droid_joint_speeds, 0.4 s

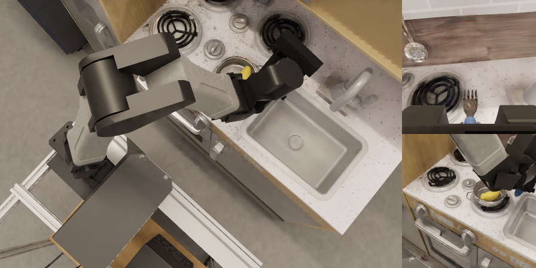R joints -30 116 54 32 -25 -10, 449 -183 119, 89 -2 -46, -5 -100 -6, 17. Camera 96 -237 884, 14 13 -98, 67 -74 0

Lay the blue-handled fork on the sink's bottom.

[-0.03, -0.09, -0.09, 0.00, 0.58, 0.27, 1.00]
